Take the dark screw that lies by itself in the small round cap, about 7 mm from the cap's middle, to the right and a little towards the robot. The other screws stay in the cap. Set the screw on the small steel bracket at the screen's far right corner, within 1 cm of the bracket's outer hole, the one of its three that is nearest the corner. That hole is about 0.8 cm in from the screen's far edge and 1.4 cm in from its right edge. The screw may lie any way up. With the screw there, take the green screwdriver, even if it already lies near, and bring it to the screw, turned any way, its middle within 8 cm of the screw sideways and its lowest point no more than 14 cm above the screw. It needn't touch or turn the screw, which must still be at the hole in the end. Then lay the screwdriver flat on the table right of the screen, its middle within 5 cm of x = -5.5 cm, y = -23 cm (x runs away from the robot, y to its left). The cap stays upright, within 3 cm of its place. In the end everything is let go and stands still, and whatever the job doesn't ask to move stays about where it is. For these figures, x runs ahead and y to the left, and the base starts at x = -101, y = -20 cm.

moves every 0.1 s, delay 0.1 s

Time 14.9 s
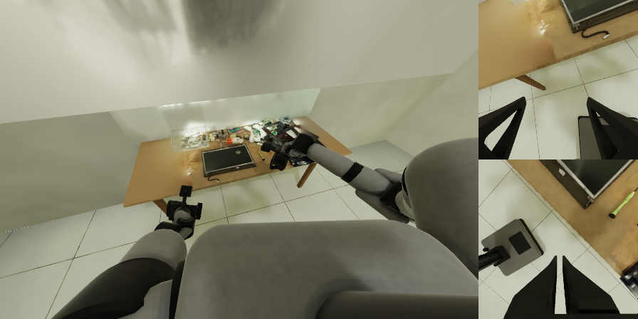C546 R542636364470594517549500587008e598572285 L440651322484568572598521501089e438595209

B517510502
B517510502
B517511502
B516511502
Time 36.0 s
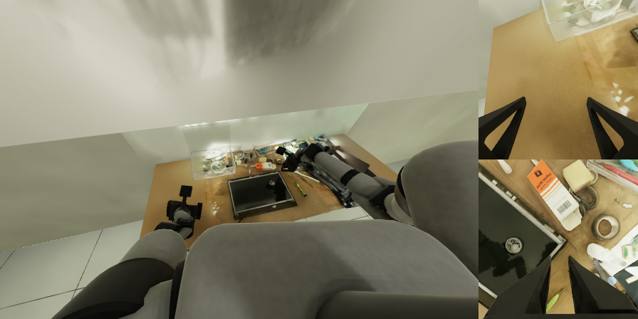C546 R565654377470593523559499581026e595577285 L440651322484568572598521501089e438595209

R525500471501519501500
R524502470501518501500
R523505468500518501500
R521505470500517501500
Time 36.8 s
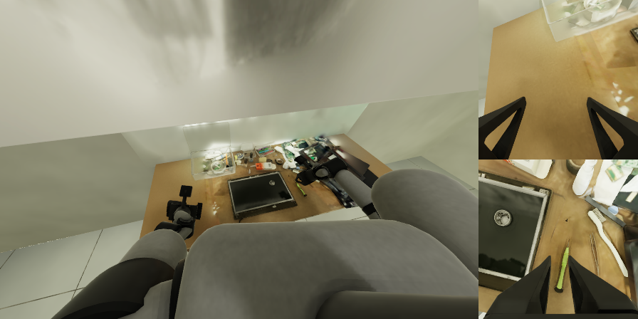C546 R583654358482591537589499545026e602588261 L440651322484568572598521501089e438595209

R507503488500506501500
R505503490500505501500
R503500494500504501500
R502502496500504500500
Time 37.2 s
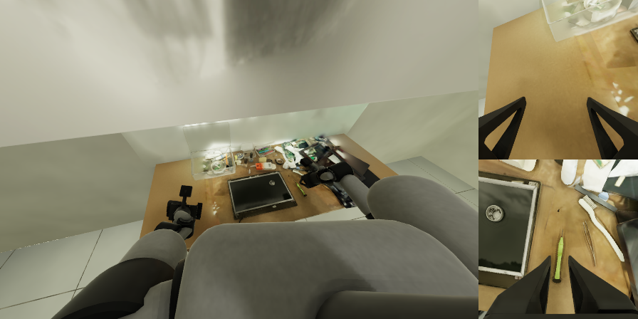C546 R586655354484591539592500538026e602590256 L440651322484568572598521501089e438595209

R502504497501504500500
R502506496501504501500
R503506497500504501500
R502503499
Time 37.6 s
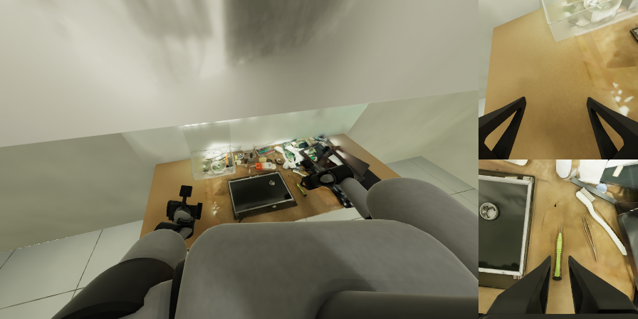C546 R588656352486591540594500534026e600593254 L440651322484568572598521501089e438595209

hold
R502500500
R502500500
R502500500
hold
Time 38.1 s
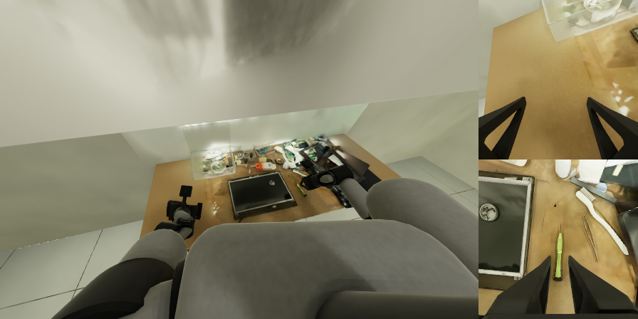C546 R588657352486590540595500532026e599593254 L440651322484568572598521501089e438595209

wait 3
R500506499501502500500
R500513499501504500500
R499518497500504500500
R498514499
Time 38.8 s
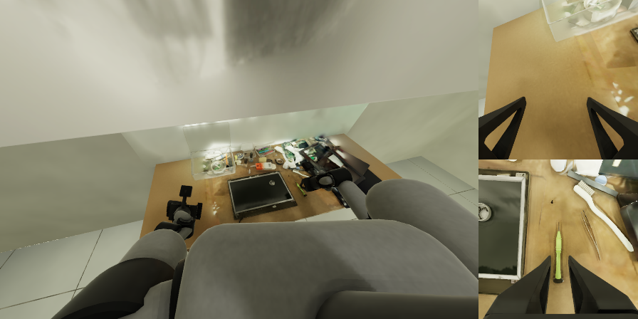C546 R588660352487590541596501528026e597595253 L440651322484568572598521501089e438595209

R498510500
R498509500500500500500
R498507500
R498506500
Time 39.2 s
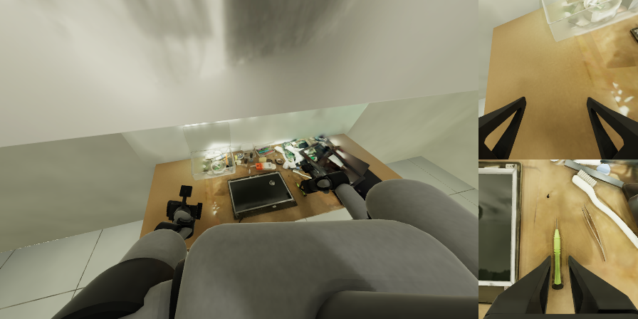C546 R589664351488590541597501526026e596597253 L440651322484568572598521501089e438595209

R497506501
R498507500
R497505500
R498501501
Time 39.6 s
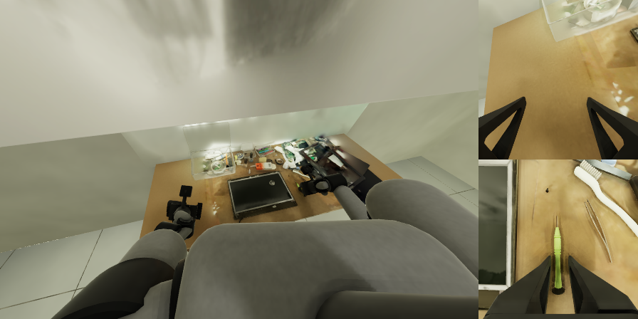C546 R589667351488590541597502525026e595597253 L440651322484568572598521501089e438595209

R498500501
R497500501
R497500501
hold
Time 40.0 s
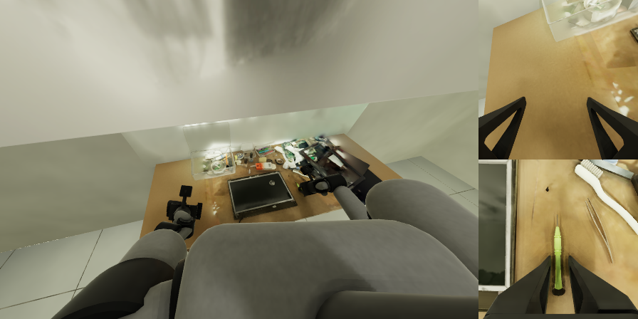C546 R588668351488590541597501526026e595597253 L440651322484568572598521501089e438595209

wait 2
R499500500500500500495
R499500500500500500495
R499500500500500500492
R499500500500500500492
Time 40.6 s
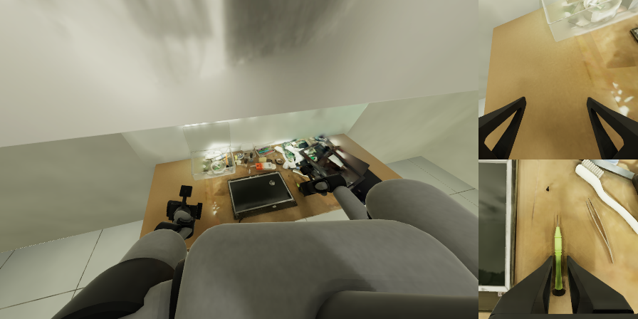C546 R588668351488590541597501526020e595597253 L440651322484568572598521501089e438595209

R499500500500500500492
R500499500500501500494
R501498500500501500495
R503499499500500499495
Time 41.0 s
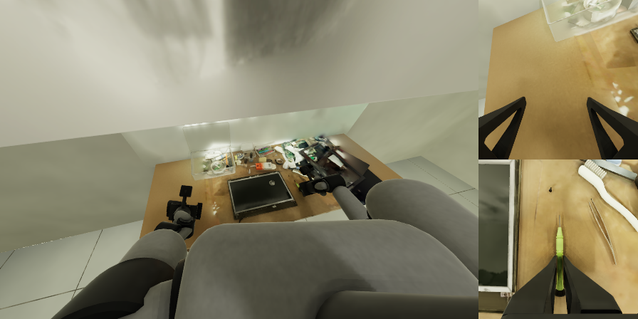C546 R587668351488590541597501526010e594597253 L440651322484568572598521501089e438595209

R502498500501500499495
R502498500500500500495
R501489500500500500506
R500480500
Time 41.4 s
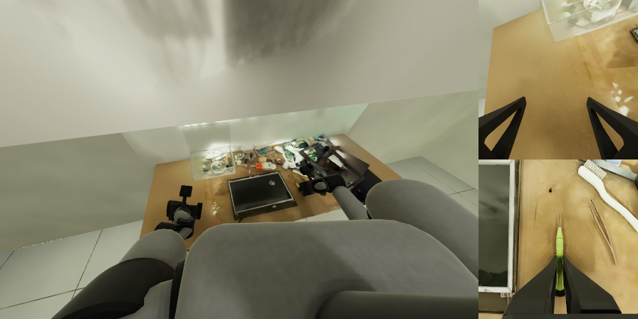C546 R587668351488590541597501526009e594597253 L440651322484568572598521501089e438595209

R494472510498498499500
R486472516495496498500
R476478526494493498500
R475487530494493497500
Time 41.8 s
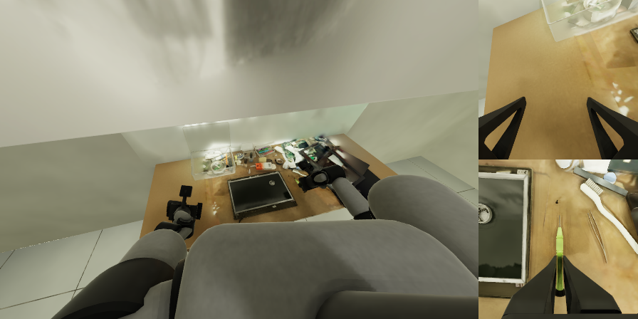C546 R584659354489593536595500530010e595595259 L440651322484568572598521501089e438595209

R477494526494494497500
R486493518497497499500
R488495514497498500500
R488498512496497499500
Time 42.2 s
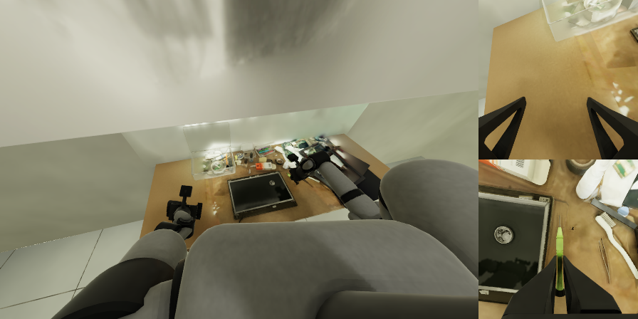C546 R576657363490595529593499536010e593591273 L440651322484568572598521501089e438595209

R485498512496496499500
R487496512497497500500
R492496510
R493498507498498500500e499489514
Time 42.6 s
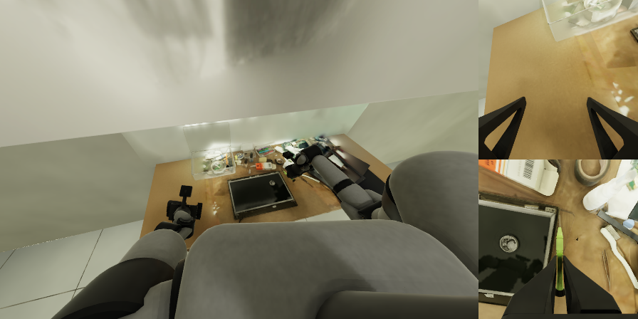C546 R572657366490597524592499540010e590588280 L440651322484568572598521501089e438595209

R492500504497498500500e499488513
R494498505
R495496509500499499500
R491498507499498500500
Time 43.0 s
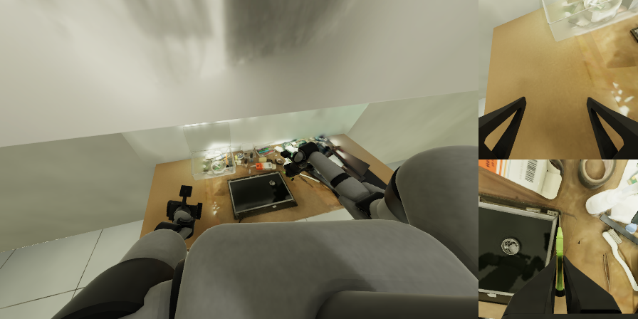C546 R570658368491598520591500541010e589584285 L440651322484568572598521501089e438595209

R492499504
R497497503
R499498501
hold
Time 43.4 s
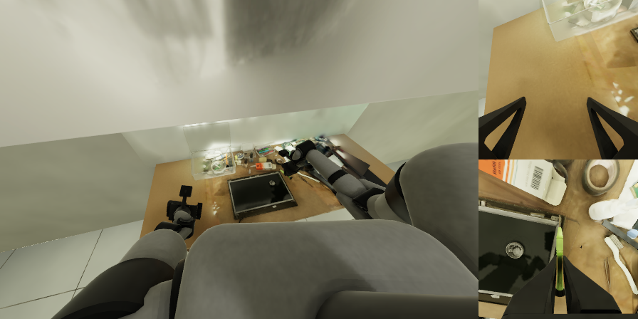C546 R568657369491598519591500542010e588583287 L440651322484568572598521501089e438595209

hold
hold
R506500496502501501500
R515500492504503501500
R528502486507506502500
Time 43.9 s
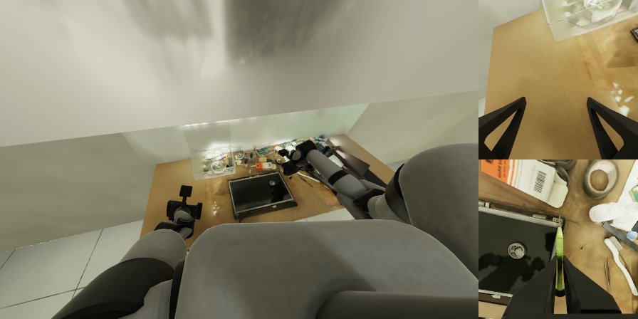C546 R567656370490597520590500543010e588583286 L440651322484568572598521501089e438595209

R536504480508508502500
R525506482504506501500
R522508482504505502500
R522505486507506504500
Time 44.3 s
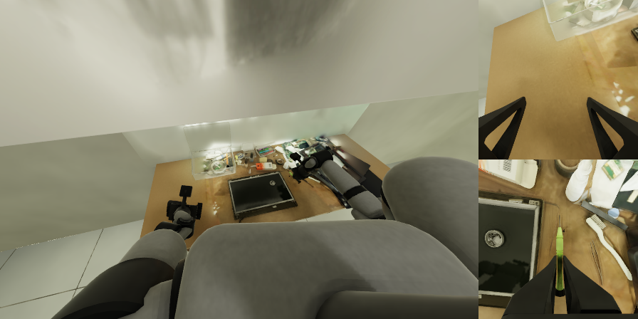C546 R579657364489594531594500534010e595589273 L440651322484568572598521501089e438595209

R529505486507507502500
R518508486503504500500
R506511491
R504511497502501501500
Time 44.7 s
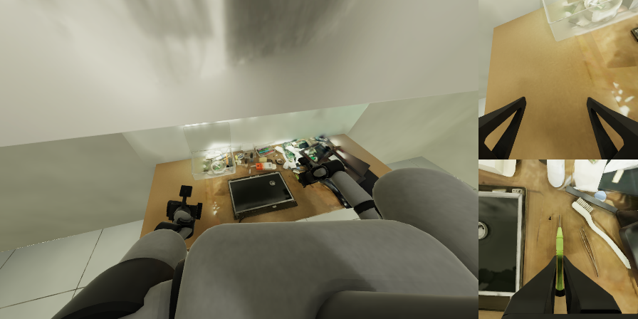C546 R587660360489592538596500528010e597592264 L440651322484568572598521501089e438595209

R507510498
R507510497
R506509496500502501500
R503507498
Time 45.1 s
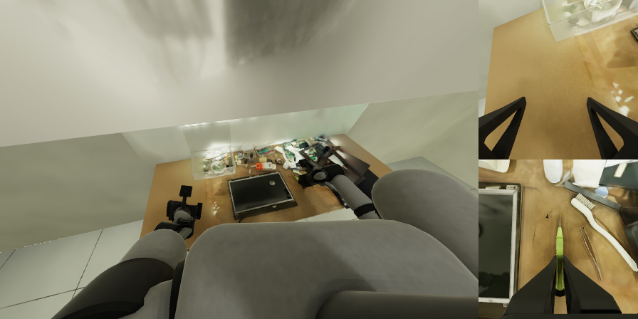C546 R588664360487590541596501527010e597593262 L440651322484568572598521501089e438595209

R503507499
R502507500
R500507500
R499504500
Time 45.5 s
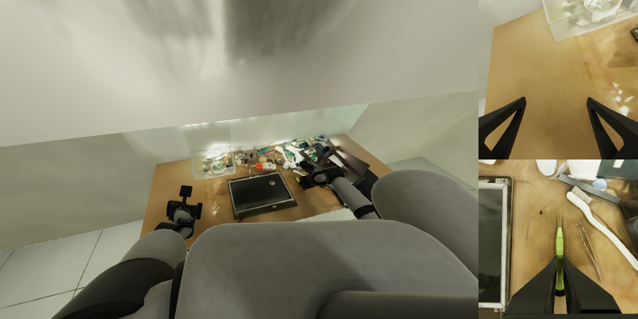C546 R590666359488590541597501526010e597593262 L440651322484568572598521501089e438595209

R498503499
hold
hold
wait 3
R500500499500500500518
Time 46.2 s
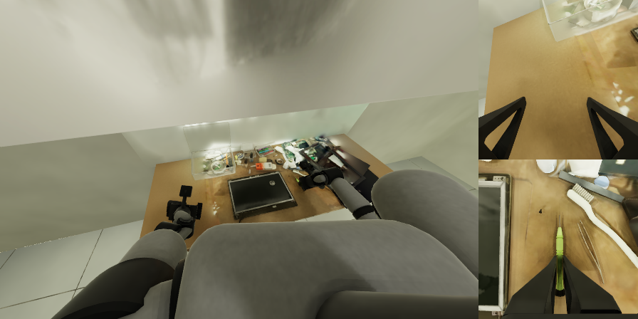C546 R589667359488590541597501526010e596593262 L440651322484568572598521501089e438595209

R500500500500500500518
R500499500500500500511
hold
hold
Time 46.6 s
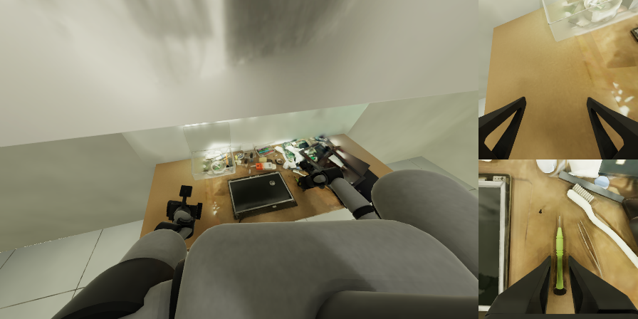C546 R589667359488590541597501526026e596593262 L440651322484568572598521501089e438595209

hold
R500489500
R500478500
R502464498
R508457494
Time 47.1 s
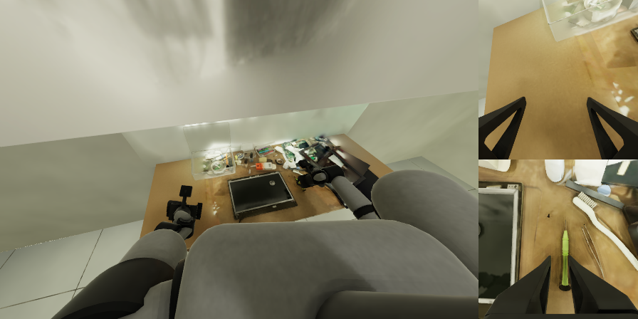C546 R587662359486590541596502527026e597593261 L440651322484568572598521501089e438595209

R508462491
R506470488
R504486490
R504496496
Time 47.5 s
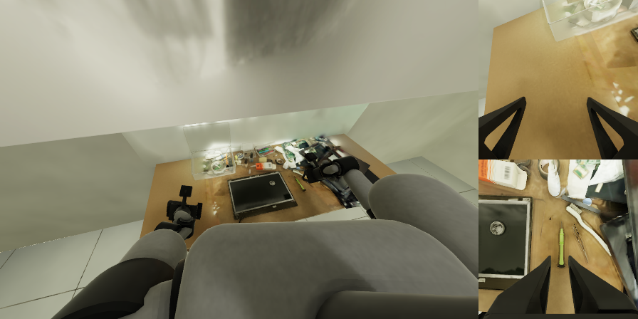C546 R589648357487590542596501527026e601591258 L440651322484568572598521501089e438595209

R503500498
R503500498
R503500498
R503500498
R502499499
R502499499
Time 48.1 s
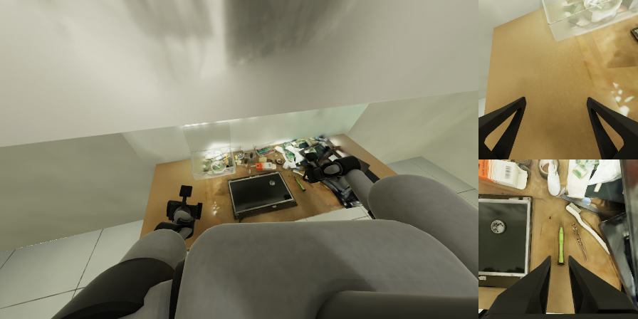C546 R589647356487590542596501527026e601591257 L440651322484568572598521501089e438595209

hold
hold
hold
hold
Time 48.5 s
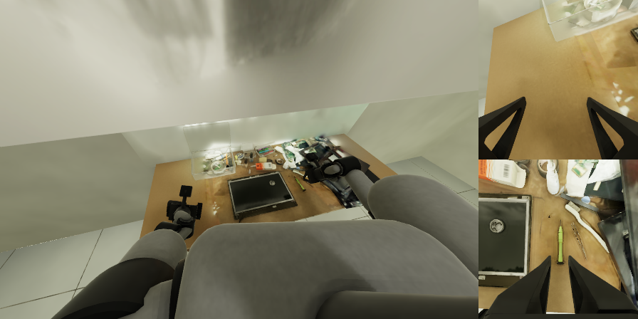C546 R590647356488590542596501527026e601591257 L440651322484568572598521501089e438595209

hold
hold
hold
hold
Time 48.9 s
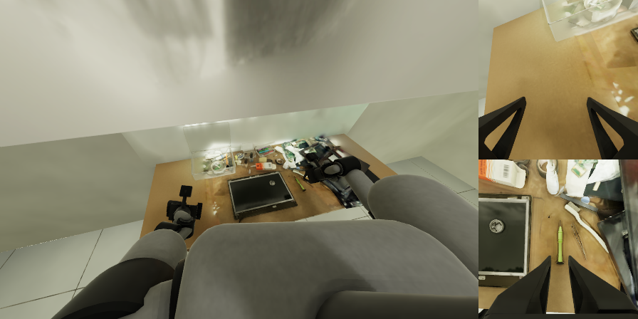C546 R590647356488590542596501527026e601591257 L440651322484568572598521501089e438595209

hold
hold
hold
hold
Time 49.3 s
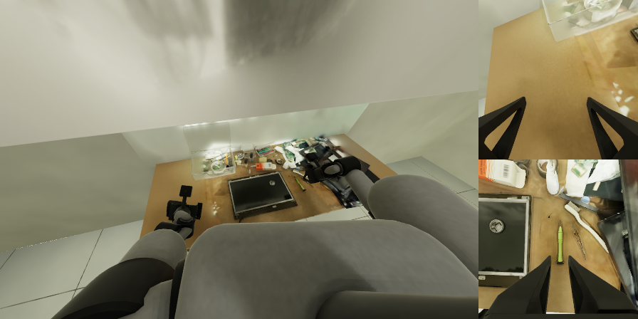C546 R590647356488590542596501526026e601591257 L440651322484568572598521501089e438595209

hold
hold
hold
hold
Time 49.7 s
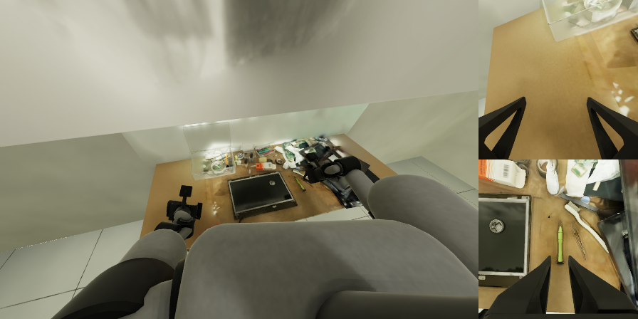C546 R590647356488590542596501526026e601591257 L440651322484568572598521501089e438595209

done
